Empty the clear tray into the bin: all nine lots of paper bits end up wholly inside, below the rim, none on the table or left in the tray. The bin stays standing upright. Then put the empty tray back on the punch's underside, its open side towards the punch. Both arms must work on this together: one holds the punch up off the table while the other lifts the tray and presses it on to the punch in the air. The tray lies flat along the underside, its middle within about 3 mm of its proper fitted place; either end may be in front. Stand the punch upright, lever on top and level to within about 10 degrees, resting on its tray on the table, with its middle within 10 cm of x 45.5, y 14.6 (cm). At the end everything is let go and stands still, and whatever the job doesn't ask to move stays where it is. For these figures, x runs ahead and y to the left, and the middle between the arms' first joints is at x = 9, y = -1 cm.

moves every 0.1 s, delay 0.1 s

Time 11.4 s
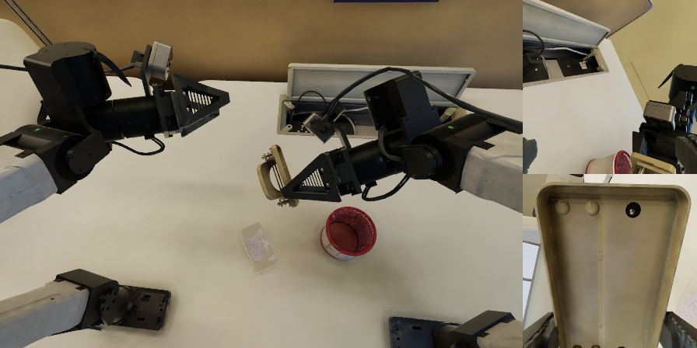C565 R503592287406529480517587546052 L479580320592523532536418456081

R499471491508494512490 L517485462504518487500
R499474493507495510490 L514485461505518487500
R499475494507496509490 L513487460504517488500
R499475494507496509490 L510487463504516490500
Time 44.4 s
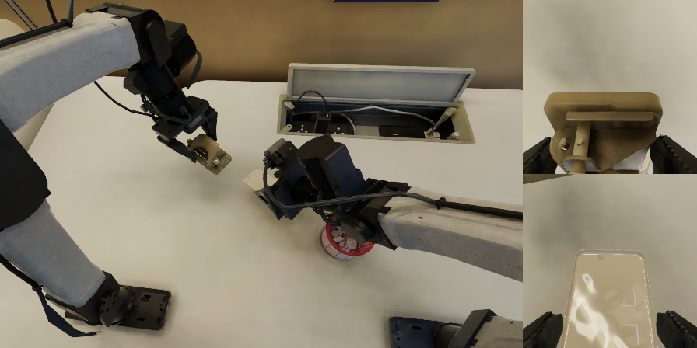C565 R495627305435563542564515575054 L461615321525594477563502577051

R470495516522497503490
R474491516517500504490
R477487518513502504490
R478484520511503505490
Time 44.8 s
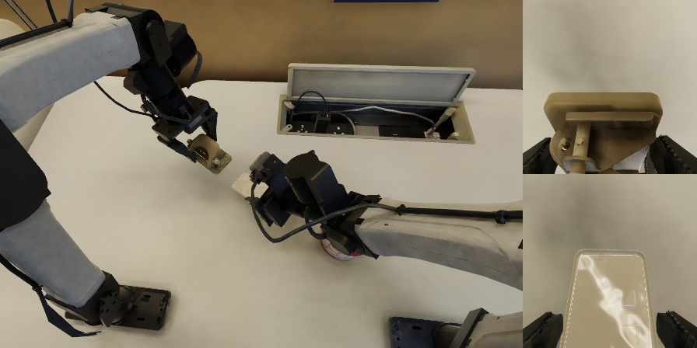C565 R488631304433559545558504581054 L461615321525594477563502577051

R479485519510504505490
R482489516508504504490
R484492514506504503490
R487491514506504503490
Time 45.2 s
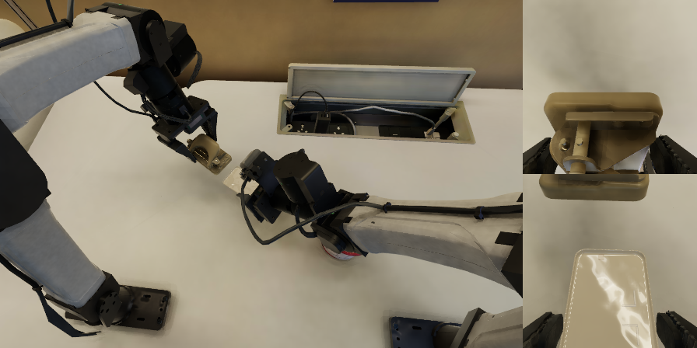C565 R484630306432556547558502582054 L461615321525594477563502577051

R487492513506504503490
R488494512505504503490
R487495512504504503490
R489493512504504503490
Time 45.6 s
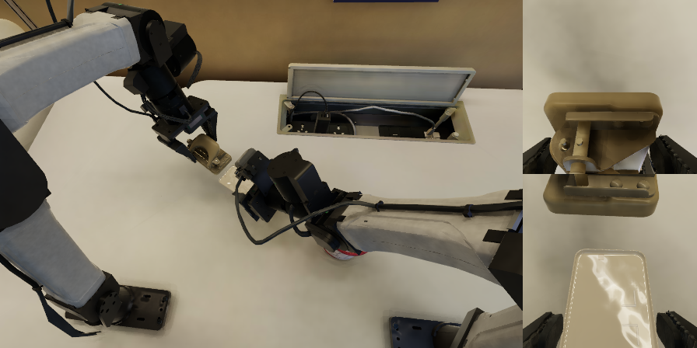C565 R482629307432555548558501582054 L461615321525594477563502577051

R491492512505504503490
R493494510504504503490
R494495510504504503490
R494495510504504503490
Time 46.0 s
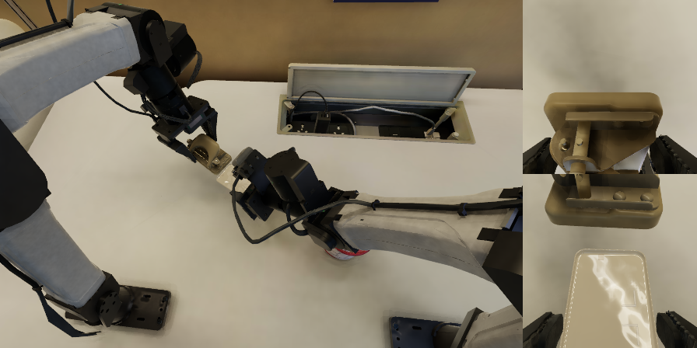C565 R481629308432555548558500582054 L461615321525594477563502577051

R494495510504504503490
R494494508503503503490
R496492507503503503490
R497493505502502503490
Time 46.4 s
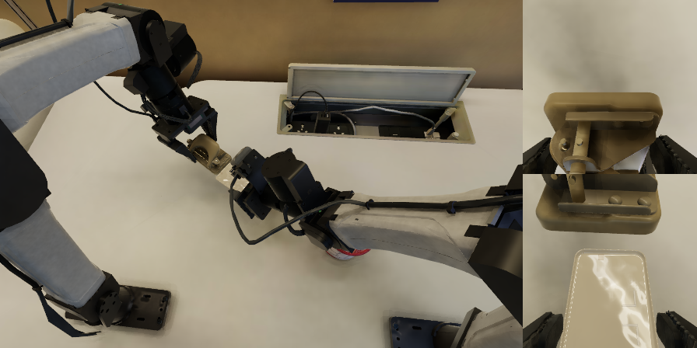C565 R480629309432553551559499580054 L461615321525594477563502577051

R499497502
hold
hold
R501503499
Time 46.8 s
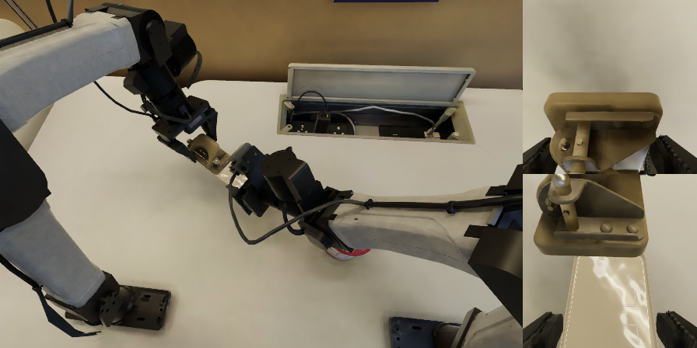C565 R479627310432550553561499579054 L461615321525594477563502577051

R501503498
R501502498
R501502499
R501502499
R501502498
R501502498
R501502499
R501502499
R501502499
R501502499
R501502499
R501502499
R498502500
R495502502
R489503505
R485502507
R485497508501501501490
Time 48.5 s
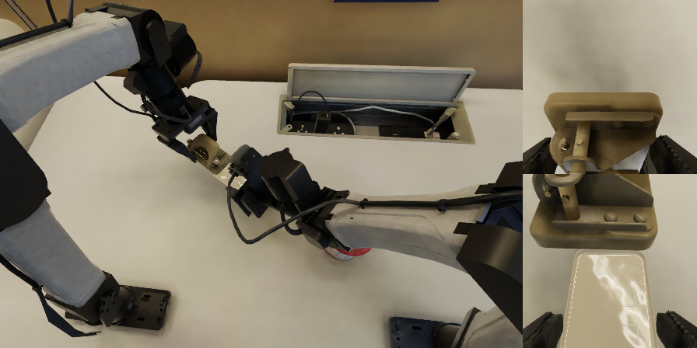C565 R478629310432552552560499580054 L461615321525594477563502577051

R487496507
R489496508
R489496508
R490497508502502501490
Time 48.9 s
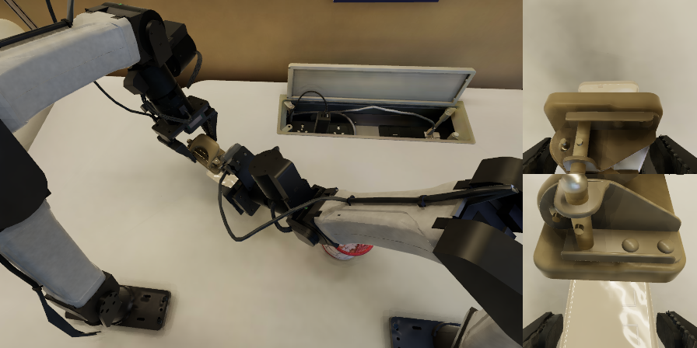C565 R474630312432551552560499580054 L461615321525594477563502577051

R492497507
R491497507
R490495508502502502490
R491493508502502502490
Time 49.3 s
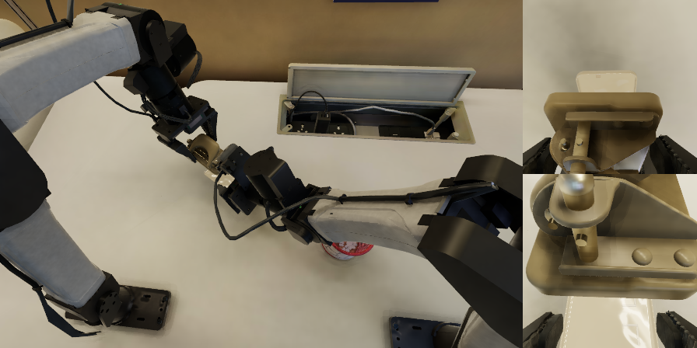C565 R472631312432552552561498580054 L461615321525594477563502577051

R494493506
R496493505
R496494505
R496494505
R496494505
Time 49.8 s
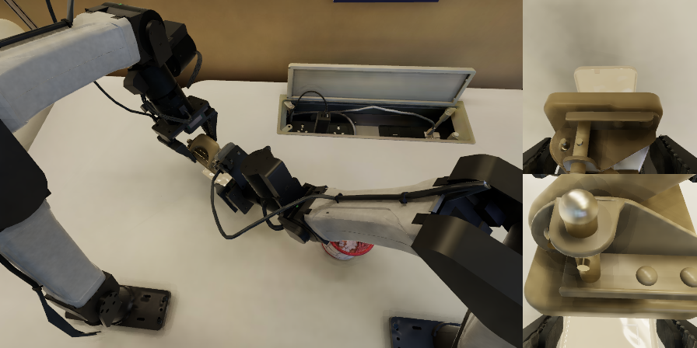C565 R471630313433551553561498579054 L461615321525594477563502577051

R497495504
R498497502
hold
hold
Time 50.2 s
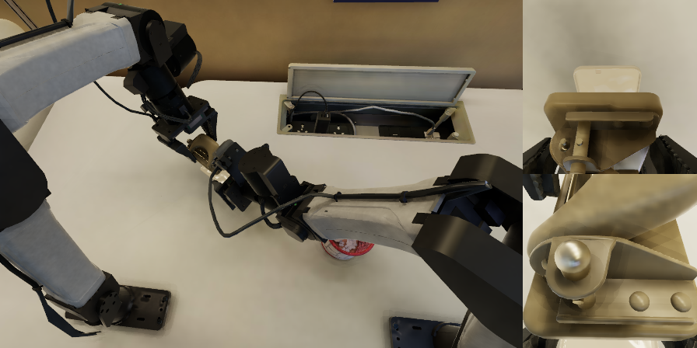C565 R470629314433550554562498579054 L461615321525594477563502577051

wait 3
R497499503500500501490
R494498506501500502490
R491498508
R489497509
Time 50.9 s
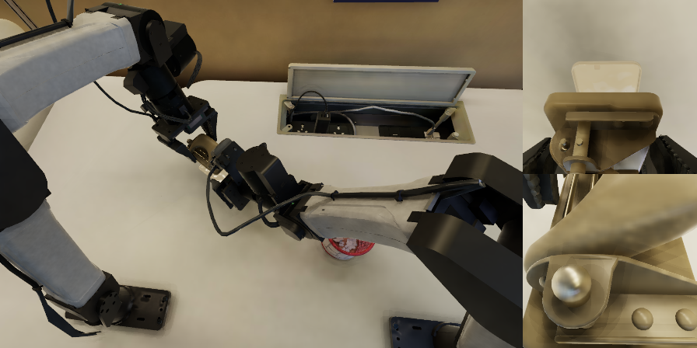C565 R469629315432549555562498578054 L461615321525594477563502577051

R489493510
R490491509
R493490506500499503490
R496490504501499505490
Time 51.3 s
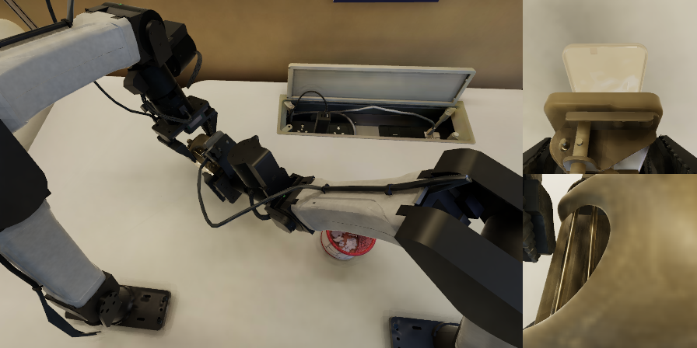C565 R465626319431547556562498578054 L461615321525594477563502577051

R498490502500499506490
R497485502500498508490
R497482501501497508490
R498478500501497508490
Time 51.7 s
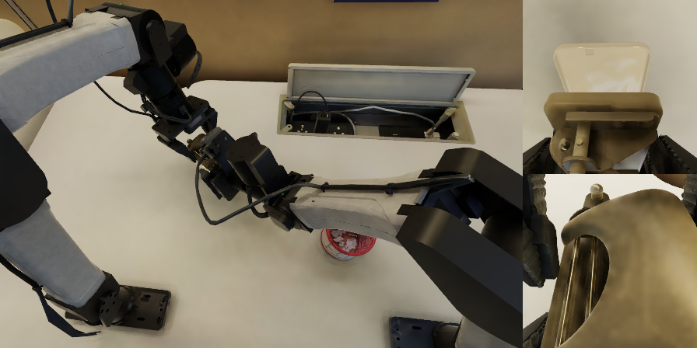C565 R464624319430544556562501578054 L461615321525594477563502577051

R499476500502497506490
R500474499502498505490
R502473500503500504490
R503473501504502503490
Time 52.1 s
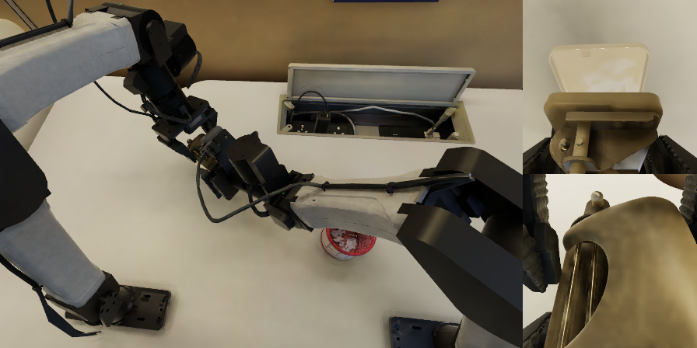C565 R463623319429544555562502579054 L461615321525594477563502577051

R503474501504501503490
R503477501504501503490
R503480501503501503490
R503481501503501502490
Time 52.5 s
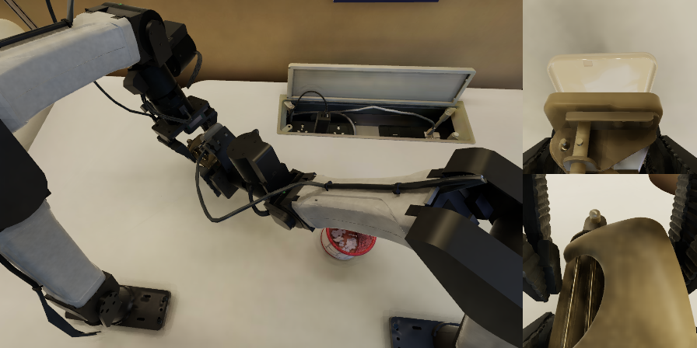C565 R464621319429542556562502578054 L461615321525594477563502577051

R503481501503500502490
R503484500502500502490
R503492500
R501496500
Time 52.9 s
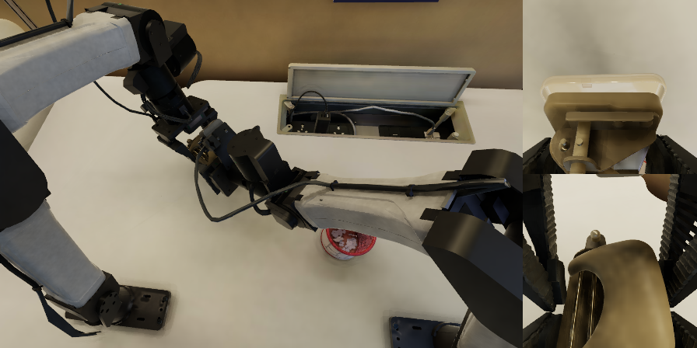C565 R464618319429541557563502578054 L461615321526594477563502577051

R500496500
R499496500
R499496500
R499497501
R499497500
R499497500
R499497500
R499497501
R499497501
R499497501
R499497501
R499498501
R499497501
R499497501
R499498501
R499498501
R499498501
R501498499502500500508
